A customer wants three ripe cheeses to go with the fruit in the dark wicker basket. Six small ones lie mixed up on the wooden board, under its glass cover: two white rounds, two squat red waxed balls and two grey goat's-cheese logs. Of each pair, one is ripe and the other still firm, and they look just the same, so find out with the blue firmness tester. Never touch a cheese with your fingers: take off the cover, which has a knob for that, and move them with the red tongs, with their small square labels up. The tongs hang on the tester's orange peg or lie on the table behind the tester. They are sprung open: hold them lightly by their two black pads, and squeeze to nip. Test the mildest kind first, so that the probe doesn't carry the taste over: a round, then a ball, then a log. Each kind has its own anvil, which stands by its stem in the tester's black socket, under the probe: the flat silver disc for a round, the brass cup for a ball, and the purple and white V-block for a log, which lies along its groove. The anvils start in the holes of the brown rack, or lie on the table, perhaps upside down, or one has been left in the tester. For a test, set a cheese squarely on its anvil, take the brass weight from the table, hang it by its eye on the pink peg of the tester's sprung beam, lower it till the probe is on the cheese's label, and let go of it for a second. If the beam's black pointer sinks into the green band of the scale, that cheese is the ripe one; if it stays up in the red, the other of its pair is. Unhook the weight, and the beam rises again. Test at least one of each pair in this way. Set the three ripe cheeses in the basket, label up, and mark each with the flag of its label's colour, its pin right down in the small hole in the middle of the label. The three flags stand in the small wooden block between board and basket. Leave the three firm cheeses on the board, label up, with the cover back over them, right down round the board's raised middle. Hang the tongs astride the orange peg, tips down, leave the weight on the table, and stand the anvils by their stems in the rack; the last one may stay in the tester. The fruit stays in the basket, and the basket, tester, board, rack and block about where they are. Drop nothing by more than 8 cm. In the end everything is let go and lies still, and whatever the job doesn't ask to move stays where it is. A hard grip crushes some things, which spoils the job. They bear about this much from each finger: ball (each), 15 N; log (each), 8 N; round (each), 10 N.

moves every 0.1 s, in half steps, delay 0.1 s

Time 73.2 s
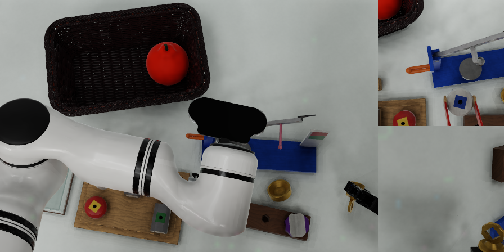C573 R573744291469579554422447533028e577646281 L513723289504598517597500476043e458640284

R506498501471574547490 L535502547500510500490
R506498501473574549490 L527504551
R506500501473574549490 L516516537
R508500499473574547490 L510528517
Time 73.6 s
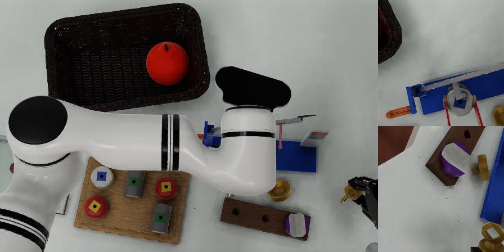C573 R573744291469579554477439576028e587641281 L520724299505598517595500470043e463639284

R506500499473572547490 L504524504500500500508
R506500497471572549490 L500512500
R506500499471572549490 L500504498
R508500501473574549490
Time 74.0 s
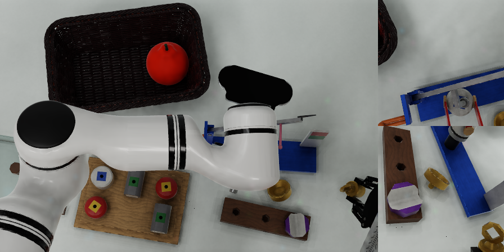C573 R573744291469579553544462581028e596636279 L521727300505598517595500470044e464640283

R508500499473574547490
R506502497471572549490e532488483
R500508502496532537490
R497516506520496520490
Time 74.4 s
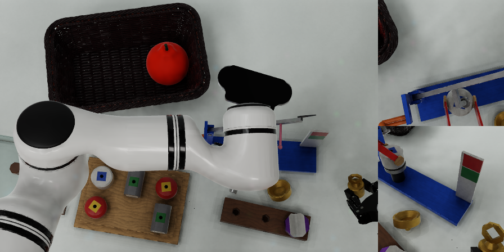C573 R574743292468577555586499551028e604635274 L521728300505598517595500470044e464640283

R492522497524488520490
R486522497526486519490 Le500488504
R486522497526486519490 Le500486504
R483522496526488521490
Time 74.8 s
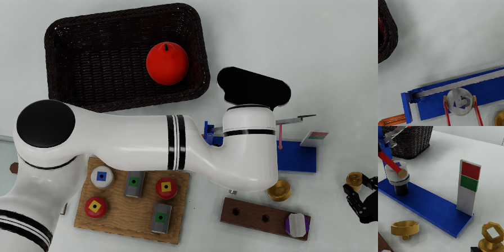C573 R574747294454560565582500558028e609650263 L521728300505598517595500470044e464640283

R485532495522490518490
R485544491518490514490
R487534491509494507490
R487522487
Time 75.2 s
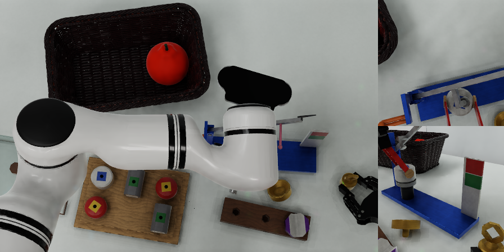C573 R573753295444544570577499563028e607666249 L521728300505598517595500470044e464639283

R493510495498500502521
R496504496500500500521
R496502496500500500517
R496502498
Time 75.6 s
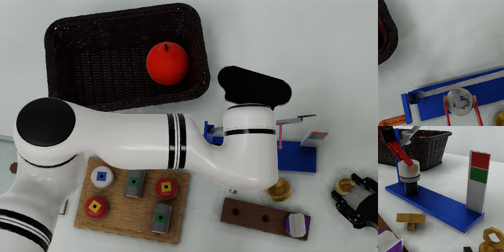C573 R572755294443544569577499564045e606668247 L521728300505598517595500470044e464639283

hold
hold
hold
R509482487494502497500
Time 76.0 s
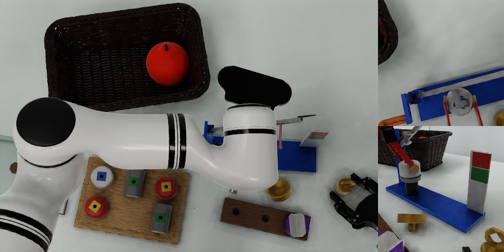C573 R571755294443544569577500564047e606667248 L521728300505598517595500470044e464639283

R518466476487506493500
R525460487489506493500
R518468496485508487500
R512476497476512480500
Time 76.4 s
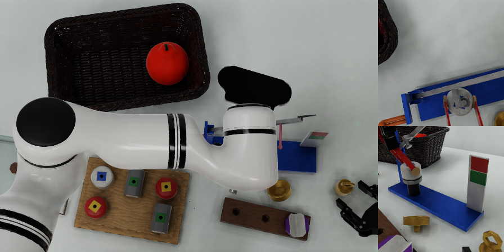C573 R573750290448552567580502560047e610658255 L521728300505598517595500470044e464639283

R508478503472514481500
R509478505472514481500
R507486505485508487500 Le502488504
R505486506487506491500 Le502488504
